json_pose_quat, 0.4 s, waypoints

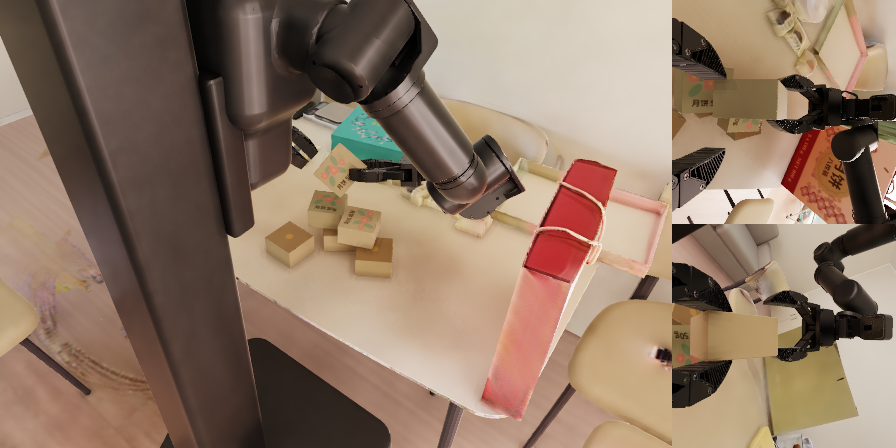R 320 -2 207, -41 90 -16, 89 36 -27, 51. L 264 96 229, 15 -79 -59, -88 -38 29, 76. Camera -519 -587 905, 61 47 -65, 61 -79 0
{"right": {"position": [0.320, -0.002, 0.207], "rotation": [0.590, -0.496, -0.577, -0.271], "gripper": 0.051}, "left": {"position": [0.264, 0.096, 0.229], "rotation": [0.348, 0.778, -0.434, 0.292], "gripper": 0.076}}

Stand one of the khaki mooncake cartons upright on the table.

{"right": {"position": [0.308, -0.003, 0.200], "rotation": [0.605, -0.492, -0.569, -0.260], "gripper": 0.048}, "left": {"position": [0.265, 0.098, 0.217], "rotation": [0.355, 0.777, -0.426, 0.299], "gripper": 0.068}}
